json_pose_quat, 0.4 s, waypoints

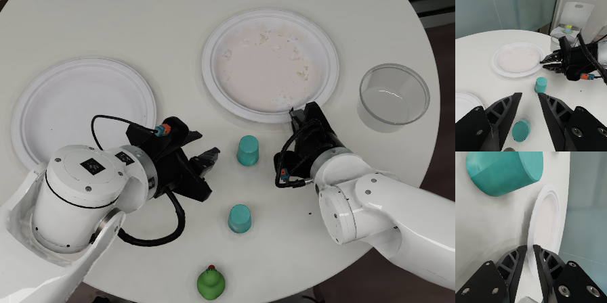R 468 -203 29, 82 -3 -57, 57 -1 82, 8. L 433 -32 117, 38 -63 -68, -86 -51 -1, 27. Camera 168 20 750, 35 -12 -93, -31 -95 0
{"right": {"position": [0.468, -0.203, 0.029], "rotation": [0.334, 0.635, 0.618, 0.322], "gripper": 0.008}, "left": {"position": [0.433, -0.032, 0.117], "rotation": [0.197, 0.794, -0.455, 0.350], "gripper": 0.027}}

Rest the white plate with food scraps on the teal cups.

{"right": {"position": [0.467, -0.203, 0.054], "rotation": [0.404, 0.593, 0.575, 0.393], "gripper": 0.000}, "left": {"gripper": 0.026}}
